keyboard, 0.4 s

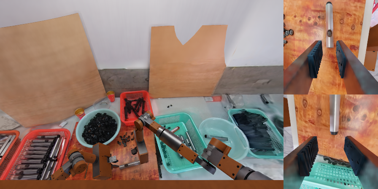R -6 838 282, 4 98 -17, -25 18 95, 39. L -153 831 240, 46 88 13, 24 2 -97, 21. Base. Camera 946, 0 73 69, 100 1 0

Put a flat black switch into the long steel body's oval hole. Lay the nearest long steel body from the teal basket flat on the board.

R> d1 r2 w1 L> x1
